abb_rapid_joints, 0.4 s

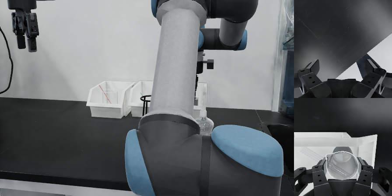R joints -181 -46 67 -110 -90 90, 765 -176 77, 0 0 -100, -100 3 0, 52. L joints -204 -116 111 -86 -90 18, 340 285 316, 2 0 -100, -67 -74 -1, 85. Camera -535 -212 411, 95 16 -25, 17 -99 0
T_ROB_R: MoveAbsJ [-181.3,-46.5,66.5,-110.2,-90.1,90.2], vmax, fine, tool0;
T_ROB_R: g_MoveTo 52.2;
T_ROB_L: MoveAbsJ [-204.3,-116.0,110.7,-86.1,-89.5,17.8], vmax, fine, tool0;
T_ROB_L: g_MoveTo 85.0;

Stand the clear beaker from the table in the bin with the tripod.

T_ROB_R: MoveAbsJ [-181.3,-46.4,66.5,-110.2,-90.0,90.3], vmax, fine, tool0;
T_ROB_R: g_MoveTo 65.7;
